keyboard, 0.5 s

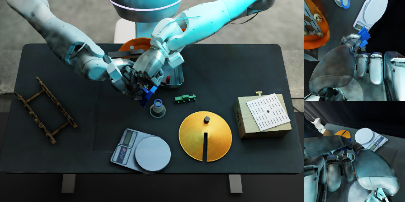R -37 1025 498, 69 28 -66, -54 -41 -74, 12, tips -42 -86 196, -41 -107 196, -24 -78 97, -3 -79 92, 16 -86 82. L -35 1003 511, -4 88 -47, -52 -42 -74, 9, tips -40 88 190, -40 106 190, -24 80 99, -4 81 93, 15 86 83. Camera 1223, 0 91 43, 100 0 0

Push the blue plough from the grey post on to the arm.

R> a1 f1 z15 thumb -3 5 2 index -2 -6 2 L> f1 s1 x9
